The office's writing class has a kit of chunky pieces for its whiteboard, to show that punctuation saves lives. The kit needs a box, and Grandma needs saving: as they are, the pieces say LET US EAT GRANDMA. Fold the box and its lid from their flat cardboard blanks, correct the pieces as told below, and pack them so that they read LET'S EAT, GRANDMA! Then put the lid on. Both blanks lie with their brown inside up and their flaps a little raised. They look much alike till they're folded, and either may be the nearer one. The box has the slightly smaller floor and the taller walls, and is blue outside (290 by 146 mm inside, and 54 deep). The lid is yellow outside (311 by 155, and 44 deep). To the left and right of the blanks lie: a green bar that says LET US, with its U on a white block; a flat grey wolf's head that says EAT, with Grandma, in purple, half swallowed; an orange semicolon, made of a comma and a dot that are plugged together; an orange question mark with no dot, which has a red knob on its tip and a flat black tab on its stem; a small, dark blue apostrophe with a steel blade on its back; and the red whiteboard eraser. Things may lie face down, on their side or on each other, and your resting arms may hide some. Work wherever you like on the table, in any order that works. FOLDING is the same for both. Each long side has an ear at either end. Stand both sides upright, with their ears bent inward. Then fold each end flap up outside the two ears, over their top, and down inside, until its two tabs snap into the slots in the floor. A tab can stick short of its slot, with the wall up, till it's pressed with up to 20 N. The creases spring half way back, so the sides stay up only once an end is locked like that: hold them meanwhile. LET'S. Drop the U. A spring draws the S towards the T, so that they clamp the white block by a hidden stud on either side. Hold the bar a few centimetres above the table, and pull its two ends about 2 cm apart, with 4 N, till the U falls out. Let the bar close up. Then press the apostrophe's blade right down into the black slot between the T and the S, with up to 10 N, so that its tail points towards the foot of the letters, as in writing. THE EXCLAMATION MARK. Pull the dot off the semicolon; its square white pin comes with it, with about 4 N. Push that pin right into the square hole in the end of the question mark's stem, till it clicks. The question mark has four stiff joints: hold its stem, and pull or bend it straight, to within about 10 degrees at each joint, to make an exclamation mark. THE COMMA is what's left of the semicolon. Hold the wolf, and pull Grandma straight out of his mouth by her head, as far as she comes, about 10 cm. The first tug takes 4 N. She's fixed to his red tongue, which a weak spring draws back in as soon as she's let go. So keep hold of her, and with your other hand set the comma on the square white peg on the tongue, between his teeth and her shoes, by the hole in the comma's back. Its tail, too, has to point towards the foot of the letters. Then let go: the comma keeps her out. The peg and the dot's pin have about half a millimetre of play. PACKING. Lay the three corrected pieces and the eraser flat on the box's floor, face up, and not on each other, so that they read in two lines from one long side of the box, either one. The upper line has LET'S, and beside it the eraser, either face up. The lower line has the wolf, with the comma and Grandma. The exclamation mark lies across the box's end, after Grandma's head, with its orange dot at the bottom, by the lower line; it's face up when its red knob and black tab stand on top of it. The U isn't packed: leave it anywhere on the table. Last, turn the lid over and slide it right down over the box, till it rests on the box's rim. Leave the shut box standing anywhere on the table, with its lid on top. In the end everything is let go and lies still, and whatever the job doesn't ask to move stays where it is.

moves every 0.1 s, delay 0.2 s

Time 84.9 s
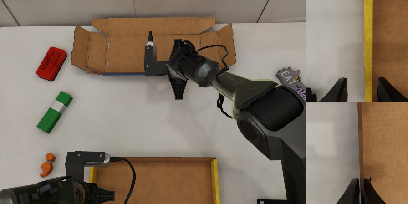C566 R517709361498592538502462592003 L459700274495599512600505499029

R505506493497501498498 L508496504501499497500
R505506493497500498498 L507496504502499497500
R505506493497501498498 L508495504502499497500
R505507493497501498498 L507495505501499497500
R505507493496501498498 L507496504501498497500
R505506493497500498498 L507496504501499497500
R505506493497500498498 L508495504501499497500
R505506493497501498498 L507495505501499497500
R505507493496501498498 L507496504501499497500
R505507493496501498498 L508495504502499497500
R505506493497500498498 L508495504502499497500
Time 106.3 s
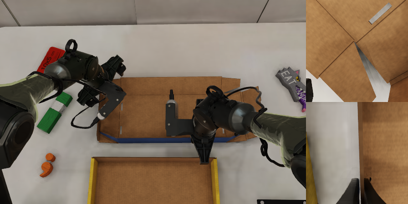C566 R531708310498600504502496600003 L468709352510597524436525427096

R504509494497500498498 L499506501492499508500
R504510493497500498498 L499506498492501509500
R504510493496501498498 L499507497490502509500
R504510493496501498498 L499507497490502509500
R504510493497500498498 L498507496489502510500
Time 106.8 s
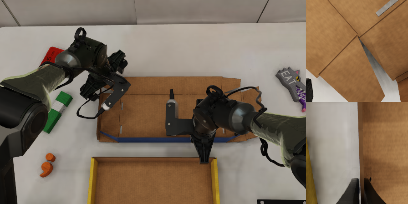C566 R531708310498600504502496600003 L468711354501599513434511425096

R504509493497500498498 L499507496489502511500
R504510493497500498498 L499506497491501510500
R504510493496501498498 L500504497494500506500
R504510493496501498498 L500501498498500503500
R504509493497500498498
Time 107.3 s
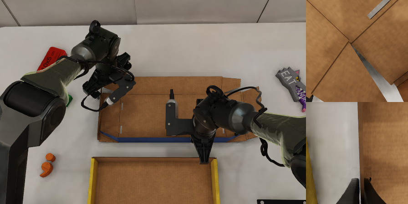C566 R531708310498600504502496600003 L467714353489599500432492427096

R504510493497500498498
R504510493497500498498
R504510493496501498498
R504510493496501498498
R504510493497500498498
R504510493497500498498
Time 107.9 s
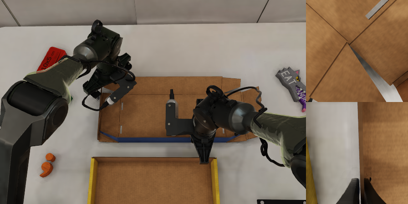C566 R531708310498600504502496600003 L467714353488599499432491427096

R504510493497500498498
R504510493496501498498
R504510493496501498498
R504510493497500498498
R504510493497500498498 L502500502500502500500
R504510493497500498498 L503500504500505500500
R504510493497500498498 L505500506500507500500
R504510493496501498498 L506499508500509500500
R504510493496501498498 L505500505501509500500
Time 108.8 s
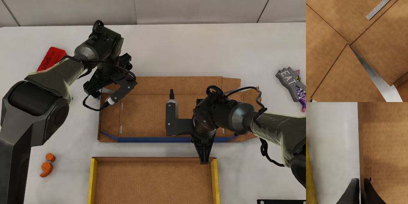C566 R531708310498600504502496600003 L468714353487599499431491428096

R504510493497500498498 L504500501501508499500
R504510493497500498498 L502501498501508499500
R504510493497500498498 L501501496501508499500
R504510493496500498498 L500500495503507496500
R504510493496500498498 L500498494505506494500
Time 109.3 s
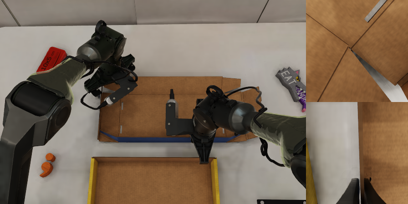C566 R531708310498600504503496600003 L468714353488599501425491435096

R504510493497500498498 L499498492506506492500
R504510493497500498498 L499498491505505491500
R504510493497500498498 L499499490505504491500
R504510493497501498498 L498500488505503492500
R504510493497501498498 L497500487505501493500
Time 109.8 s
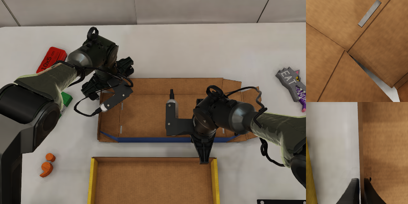C566 R531708310498600504502496600003 L469713351498599511421505439096

R504510493496501498498 L496500486505500494500
R503509493497500498498 L495501489503500496500
R504510493497500498498 L496502490502500497500
R504510493497500498498 L496503490
R504510493496501498498 L496503490500500498500
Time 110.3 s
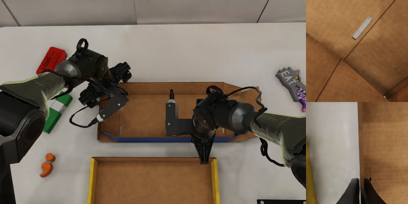C566 R531708310498600504502496600003 L469712347507598519422517439096

R504510493497501498498 L495504489500500498500
R504510493497501498498 L495504488501500498500
R504510493497501498498 L496504488
R504510493496500498498 L495504491
R504510493496501498498 L496504493
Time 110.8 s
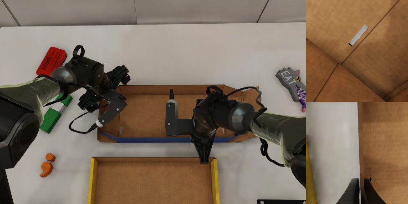C566 R531708310498600504502496600003 L469712345510597523424522439096

R504510493497501498498 L496504493
R504510493497501498498 L496504493
R504509493497501498498 L496504493
R504510493497501498498 L496504493
R504510493496501498498 L496504493
R504510493496501498498 L496503494
R504510493497501498498 L497503496
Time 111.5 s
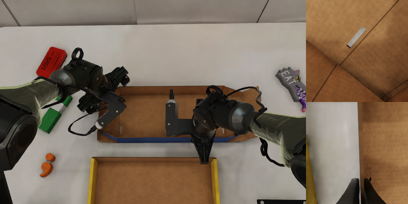C566 R530708310498600504502496600003 L469712344510597523424522439096

R504510493497501498498 L497503497
R504510493497501498498 L497503497
R504510493496501498498 L497503497
R504510493496501498498 L497503497
R504510493497501498498 L497503497
R504510493497501498498 L498503497
R504510493497501498498 L498503497
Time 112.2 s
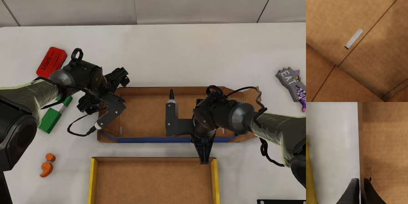C566 R530708310498600504502496600003 L469712344510597523423522440096

R504510493497501498498 L499503497
R504510493496501498498 L499502497
R504510493496501498498 L498503497
R504509493497501498498 L498503497
R504510493497501498498 L498503497
R504510493497501498498 L498503497
R504510493497501498498 L499503497
R504510493496501498498 L499502497
R504510493496501498498 L499502498
R504510493497501498498 L499502499
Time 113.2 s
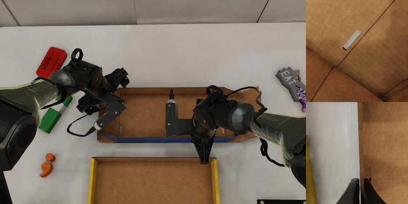C566 R530708310498600504502496600003 L469712344510597522423521440096

R504510493497501498498
R504510493497501498498
R504510493497501498498
R504510493496501498498 L507500499499497497500
R504510493496501498498 L514498499499495493500
R504510493497501498498 L517496500497495494500
R504510493497501498498 L519495501496498496500
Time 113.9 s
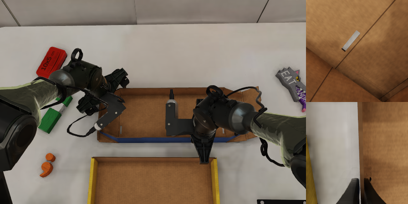C566 R530708310498600504502496600003 L469713343511597521425522437096

R504510493497501498498 L519494502497499497500
R504509493497501498498 L521492502496499499500
R504510493497501498498 L524491501495499500500
R504510493497501498498 L526488501496498499500
R504510493496501498498 L527485501499497498500
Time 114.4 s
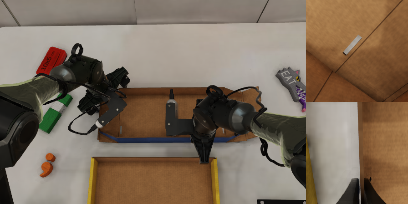C566 R531708310498600504502496600003 L470712343509599511425514436096

R504510493497501498498 L526487501502497497500
R504510493497501498498 L525489502503497496500
R504510494497501498498 L524491502503497495500
R504510493497501498498 L524491502503498495500
R504510493497501498498 L524491502503498495500
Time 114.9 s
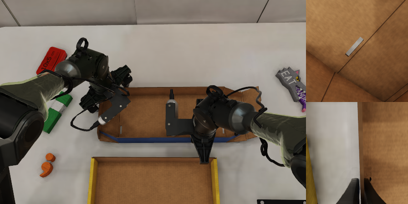C566 R531708310498600504502496600003 L470711342506599509425511435096

R504510493497501498498 L524491502503498495500
R503509493497501498498 L524491502503498495500
R504510493497501498498 L524491502503498495500
R504510493497501498498 L524491502503498495500
R504510493497501498498 L524491502503498495500
R504510493497501498498 L524491502503498495500
R504509493497501498498 L524491502503498495500
R504510493497501498498 L524491502503498495500
R504510493497501498498 L500500500500500500500
R504510493497501498498
R504510493497501498498 L502499500
R504510493497501498498 L502499500
R504510493497501498498
R504510493497501498498 L501500500
R504510493497501498498 L500500500
R504510493497501498498
R504510493497501498498
R504510493497501498498 L500498503
R504510493497501498498 L500498503
